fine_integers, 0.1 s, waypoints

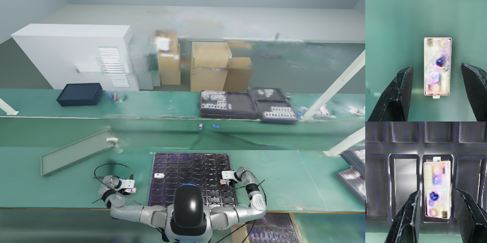R 235 -255 30, -1 38 -93, 100 4 0, 30. L 166 361 19, 0 -38 -92, -100 -1 0, 46. Camera -100 32 1033, 64 1 -77, 3 -100 1
23490,-25482,2997,-19657,-20493,-3843,3022,16607,36057,1912,20180,-19909,3998,4605

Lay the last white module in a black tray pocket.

23493,-25466,3012,-19646,-20437,-3816,3362,16490,36118,1552,20170,-19958,3916,1680
